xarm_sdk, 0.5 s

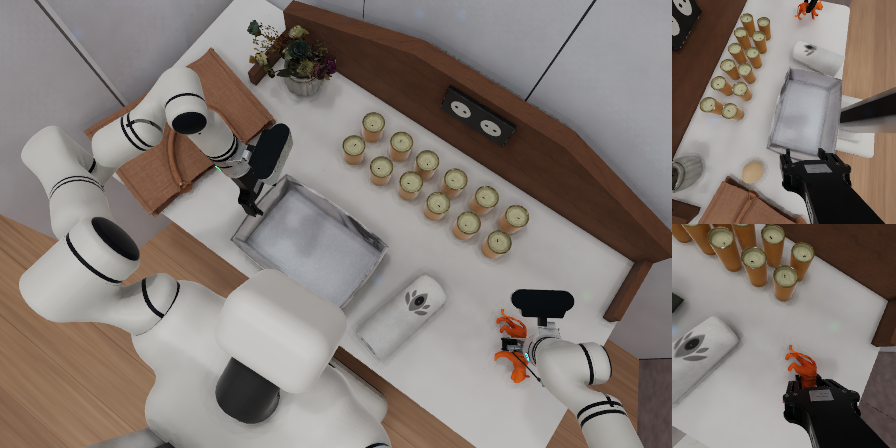R 330 -329 60, 16 -1 -99, 55 -83 10, 31. L 252 252 162, 6 -21 -98, -97 -26 0, 61. Camera 76 -66 1118, 22 17 -96, 59 -81 -1
right.set_servo_cartesian([329.5, -328.7, 60.2, 174.1, -7.4, 34.5])
right.set_gripper_position(431)
left.set_servo_cartesian([252.0, 251.9, 161.9, -179.9, -12.4, -75.1])
left.set_gripper_position(834)

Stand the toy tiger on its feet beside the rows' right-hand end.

right.set_servo_cartesian([381.3, -317.3, 73.3, 155.5, -10.5, 50.8])
right.set_gripper_position(227)
left.set_servo_cartesian([251.9, 251.9, 161.9, -179.9, -12.4, -75.1])
left.set_gripper_position(847)
